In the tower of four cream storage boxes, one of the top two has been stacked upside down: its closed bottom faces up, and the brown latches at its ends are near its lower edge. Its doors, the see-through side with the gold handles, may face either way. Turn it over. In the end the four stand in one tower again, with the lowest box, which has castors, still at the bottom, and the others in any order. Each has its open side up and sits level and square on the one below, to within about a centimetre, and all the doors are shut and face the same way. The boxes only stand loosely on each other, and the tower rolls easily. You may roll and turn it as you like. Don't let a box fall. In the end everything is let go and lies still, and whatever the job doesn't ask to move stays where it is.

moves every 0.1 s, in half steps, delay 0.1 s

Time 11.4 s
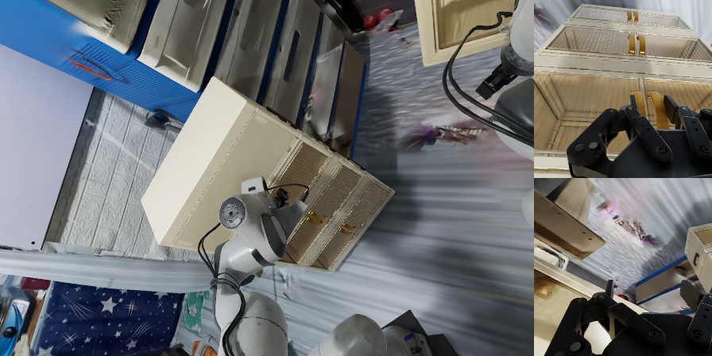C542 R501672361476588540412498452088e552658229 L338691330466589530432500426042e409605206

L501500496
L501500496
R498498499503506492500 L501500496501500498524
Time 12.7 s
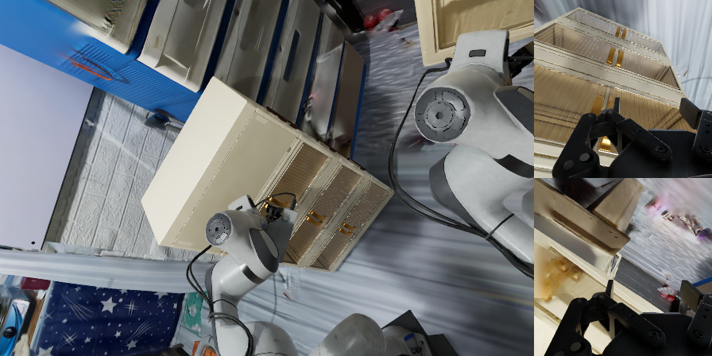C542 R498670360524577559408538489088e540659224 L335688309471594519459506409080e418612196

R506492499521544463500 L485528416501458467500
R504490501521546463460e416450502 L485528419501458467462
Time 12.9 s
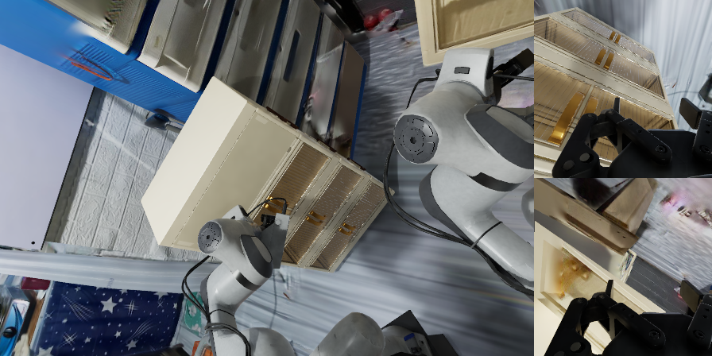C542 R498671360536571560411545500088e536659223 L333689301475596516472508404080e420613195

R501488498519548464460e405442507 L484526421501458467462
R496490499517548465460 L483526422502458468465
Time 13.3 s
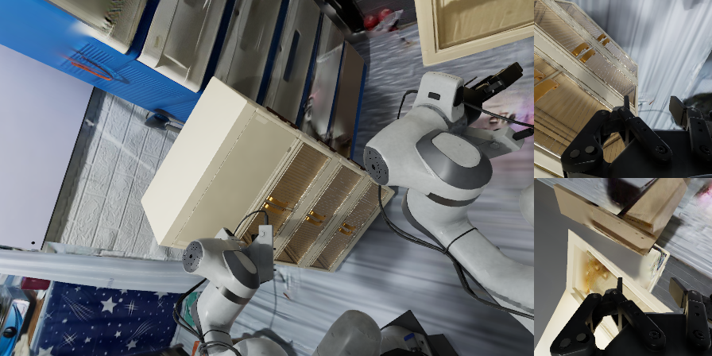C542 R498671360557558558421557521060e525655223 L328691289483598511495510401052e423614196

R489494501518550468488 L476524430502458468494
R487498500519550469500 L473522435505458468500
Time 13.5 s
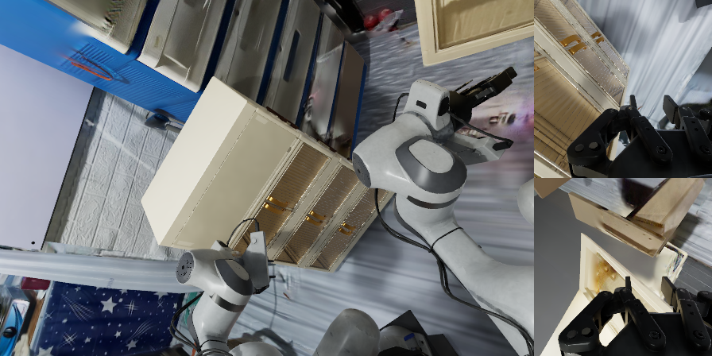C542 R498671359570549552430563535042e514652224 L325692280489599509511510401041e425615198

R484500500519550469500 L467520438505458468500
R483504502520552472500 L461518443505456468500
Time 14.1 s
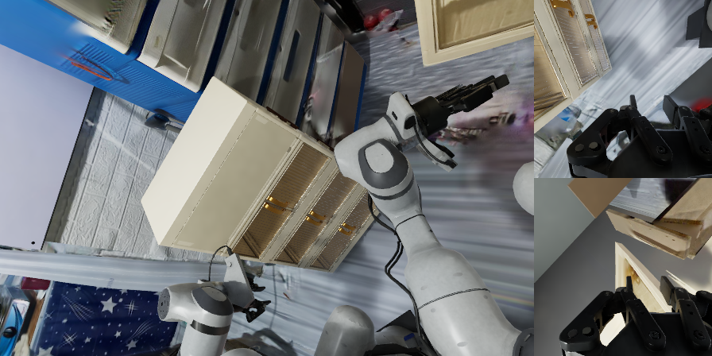C542 R496674360593525527463566565042e483651233 L316695263502600509549507413041e423611206

R465540505519556489500 L432522474502456468500
R461546507519556495500 L426524484503456467500
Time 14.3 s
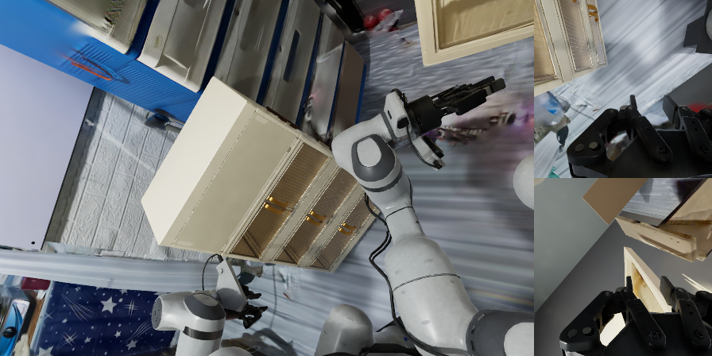C542 R495677360597521516475564573042e473653239 L311695259505599510561505421041e418608210

R457552509518558499500 L421524493503454467500
R450558514516558505500 L414526506501456467500
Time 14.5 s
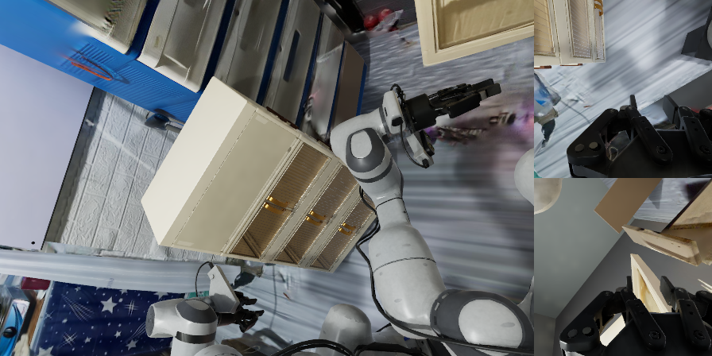C542 R494680361598519506483561577042e466654245 L308696257508599511568502427041e414606212

R445562518517556511500 L411528516501456467500
R439566523515554517500 L407530531500456464500
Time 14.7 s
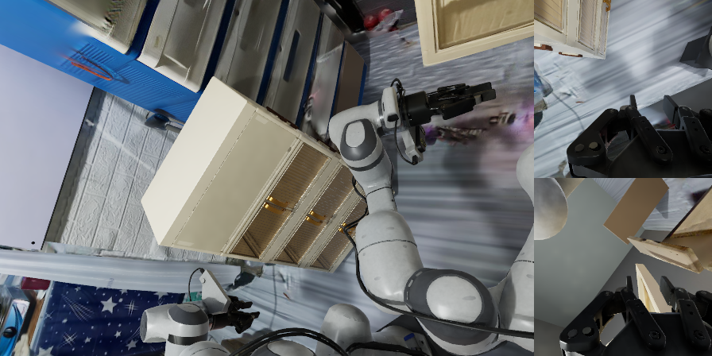C542 R491686362597522490495557582042e456655256 L301696255513598513579497439041e405602217

R434568525514552521500 L405532542499456463500
R428568527513550526500 L404532554498458460500
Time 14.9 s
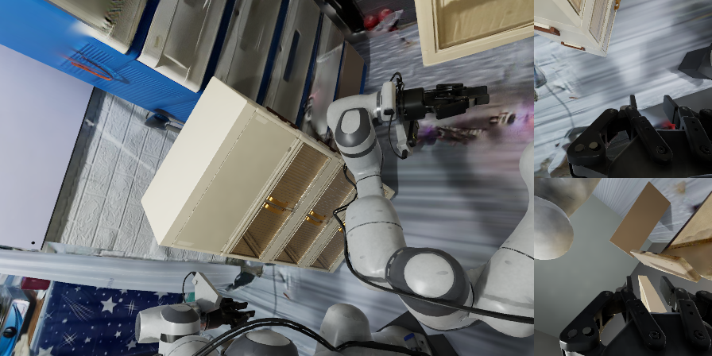C542 R488690363595527482501555584042e451656263 L297697256517598514584493447041e398601219

R424568529512548530500 L403532564498462460500
R418564532509544533500 L406530573498464458500
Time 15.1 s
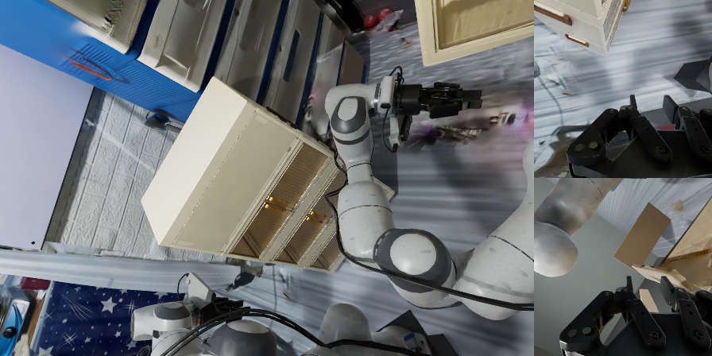C542 R484695365589534471507553585042e447657271 L291698259522596515590486458041e389599223

R417560534507540536500 L408528580498466458500
R413554536504538539500 L412526586498468455500
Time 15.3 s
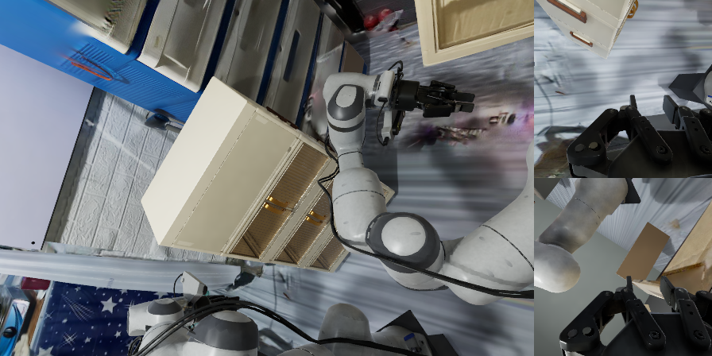C542 R479701368582543463511551585042e444657279 L286698263529594517592478468041e379600226

R411550534505538542500 L415522591499470453500
R407542533504538544500 L420518595501472450500
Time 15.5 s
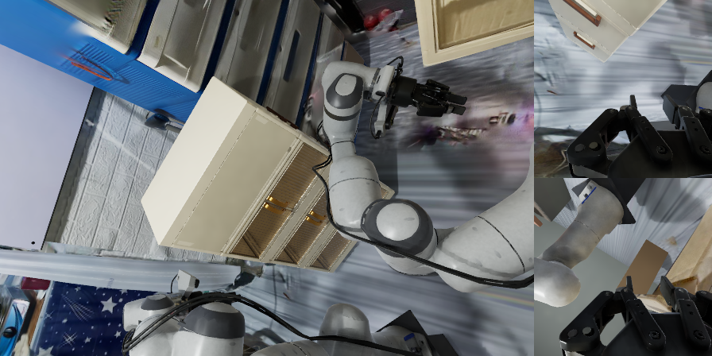C542 R474706370574552458513551585042e443657286 L281698267536591520592468477041e369601230

R404534534500536546500e502470591 L423514597501472450500
R400524533498536547500 L428510596503474448500
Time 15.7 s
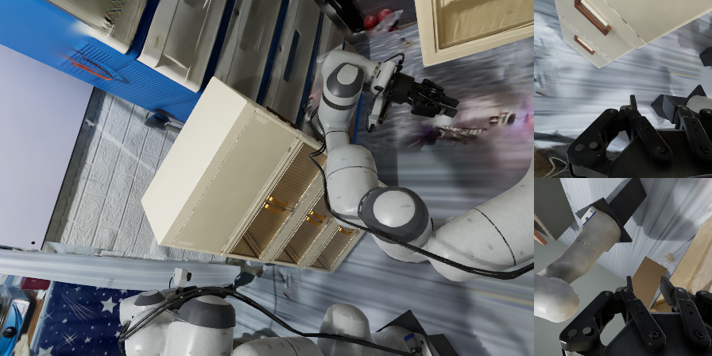C542 R468710373564560453515551585042e442656292 L277696273544587523590458485041e359604233

R399516534497536549500 L432506592504476447500
R396508535495536547500 L436500587507476447500
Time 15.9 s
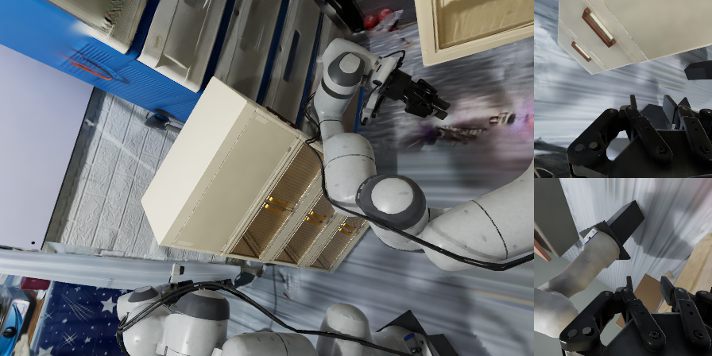C542 R460714376550569447515553583042e442654299 L273694281554579528583445494041e348609237

R394502533493536548500 L440496582508478448500
R391494534490536548500 L445490576508480448500
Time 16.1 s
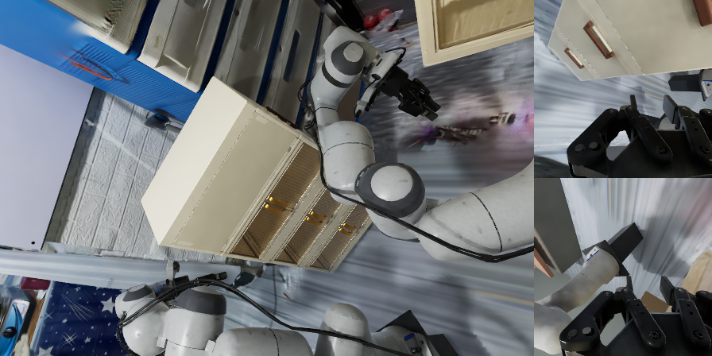C542 R455715378540573444516554582042e443653303 L271692285560573532578437498041e342613238

R390490533488536547500 L450486575510480446500
R391482531485536544500 L456482572511480447500
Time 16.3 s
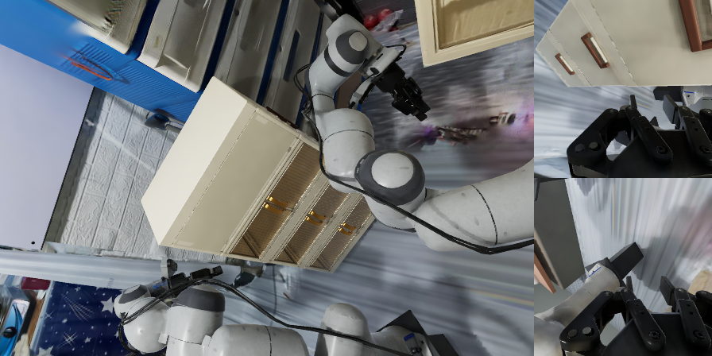C542 R446716382522577440516558580042e445650309 L268687291568563538567426504041e333620239

R390476530484536543500 L461478569513482449500
R391468528480534541500 L466474562513482449500
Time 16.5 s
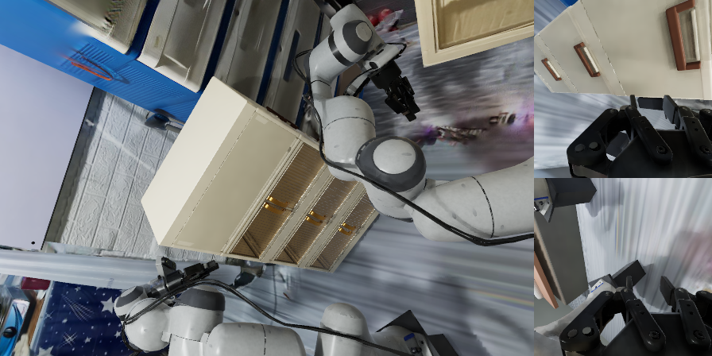C542 R439716384509577437516561577042e446648314 L267683295573553544556418506041e328625239

R391462528479532539500 L471468559515482448500
R394454528479530537500 L475462554515480448500
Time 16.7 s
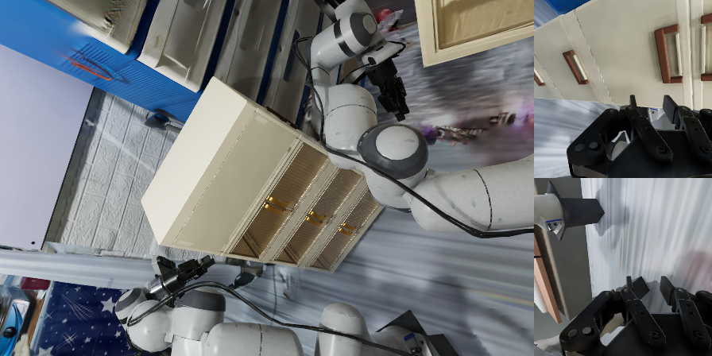C542 R432715386496575434516565574042e448646319 L266678298576542549545411507041e324629239

R395448526477530535500 L480458551515480448500
R399442524477528533500 L485452544515480448500
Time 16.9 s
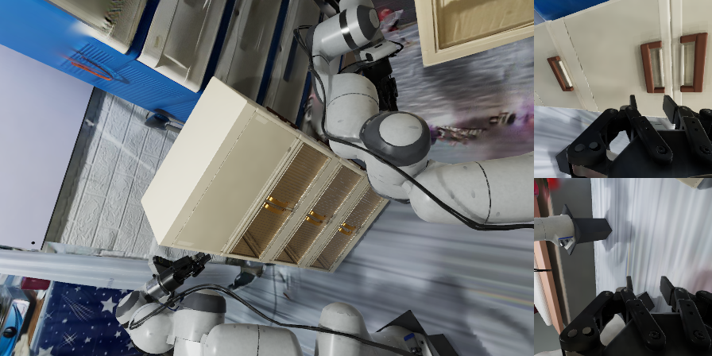C542 R426714388487573433515569571042e450645322 L265673301577534554536407507041e322631238

R400438523475528531500 L490448541517480450500
R403432522472526529500 L494444536517478450500
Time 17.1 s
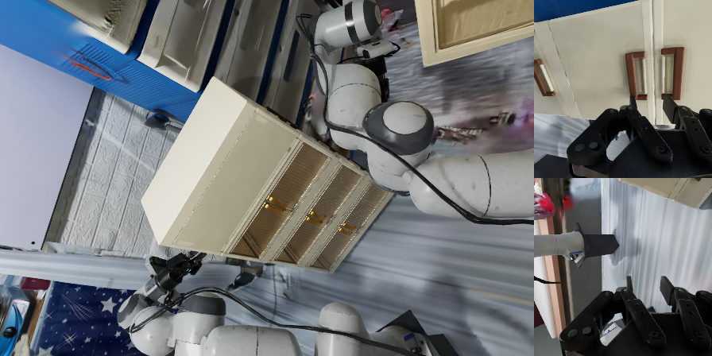C542 R419711390476568431515573567042e452643325 L265667303578524559525403506041e321632236

R406428522472526526500 L499444533517476450500
R410424520470524525500 L501468524513482462500
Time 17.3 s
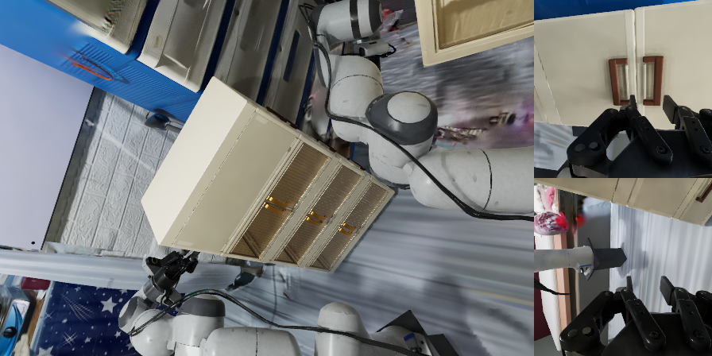C542 R410707392464561429513578561042e454642329 L264660305576511564511401504041e321632235

R413420520470522522500 L503492518510488475500
R415418520470520522500 L500508516507492485500
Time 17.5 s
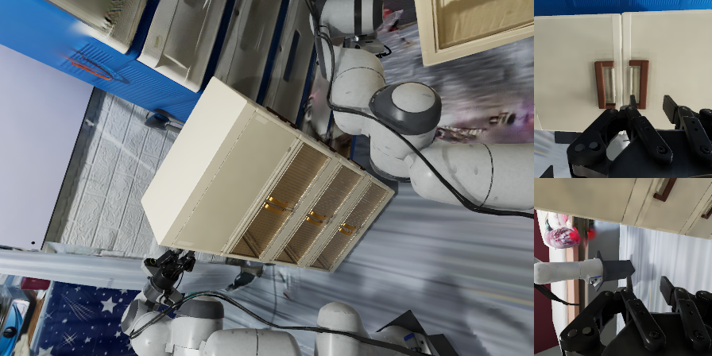C542 R406704393458556428513582556042e455642332 L265657306575506566505400503041e322631234

R418416519469518519500 L498516516507494491500
R421412519468518518500 L495520516507494491500
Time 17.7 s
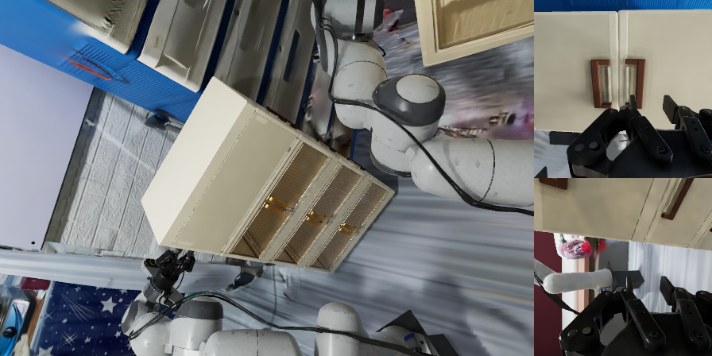C542 R398699395450547428511587549042e457641335 L265656306575505566503400503041e323629234

R422412517468518518500 L495522516508494493500
R443428514474512513500 L493522515507494495500
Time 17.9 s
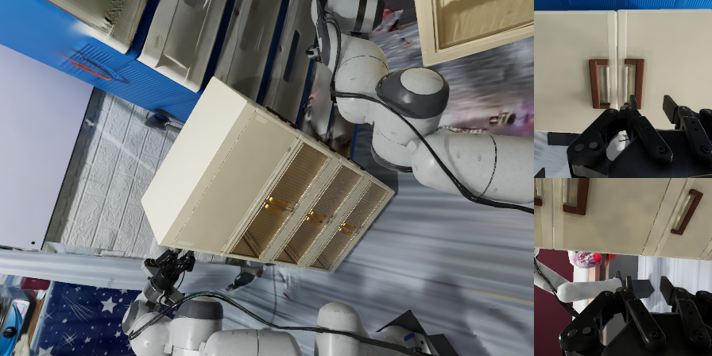C542 R392693396444540427509590542042e459641337 L266656306575502567501400502041e323629234

R445426515476512511500 L490520513504496498500
R439422515474512510500 L491514508
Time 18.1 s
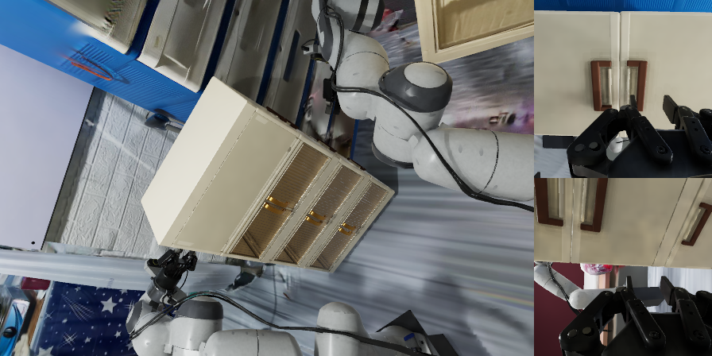C542 R388690397441534426508593537042e460641338 L265657307573500568499400501041e323629234

R431412519470514512500 L493508505
R444426516477512510500 L495504503
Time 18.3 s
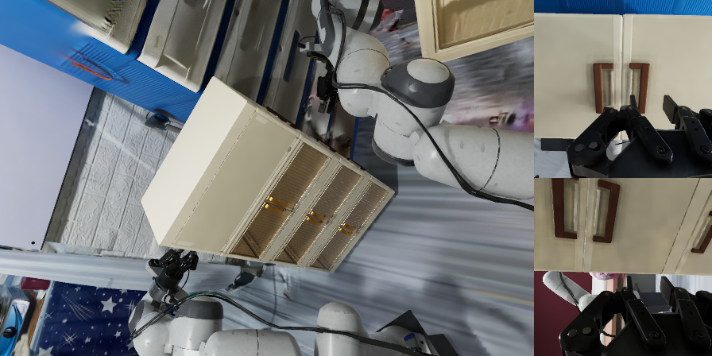C542 R384685397438528427506595530042e461641339 L265658307573499568499400501041e323630234

R445424518475512509500e512500517 L496502502
R444418516474512507500
